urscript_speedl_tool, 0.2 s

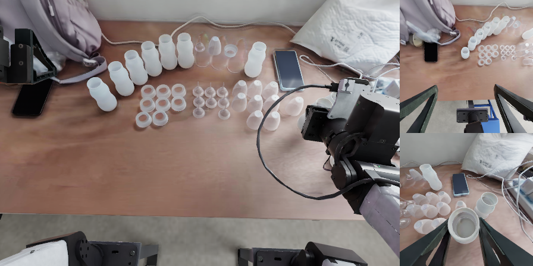R 275 445 270, 13 55 83, 99 0 -16, 47. L -279 260 233, 3 89 46, 100 -2 -2, 98. Camera 564, 0 90 43, 100 1 0

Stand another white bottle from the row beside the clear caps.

speedl(in_tool([-0.019, -0.008, 0.023, 0.03, 0.05, -0.03]), a=5) # right
rq_move(208) # right
speedl(in_tool([0.000, 0.000, 0.000, 0.00, 0.00, 0.00]), a=5) # left
rq_move(0) # left
